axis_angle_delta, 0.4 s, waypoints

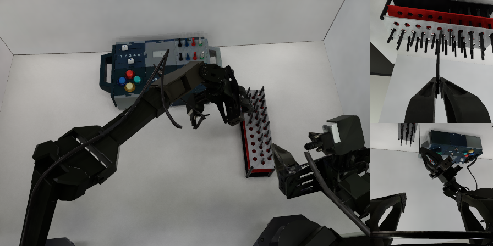R 168 -247 385, 79 22 -57, -23 97 6, 71. L 341 -224 211, -9 -65 -76, 99 -2 -10, 3. Camera -31 -39 931, 43 -2 -90, -9 -100 -2

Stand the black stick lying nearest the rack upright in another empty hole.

right position: 0.0 0.0 0.0; rotation: 0.64 -0.37 0.68 0.1
left position: 0.3 -1.2 0.3; rotation: -0.47 0.75 0.45 3.1; gripper: 0.0
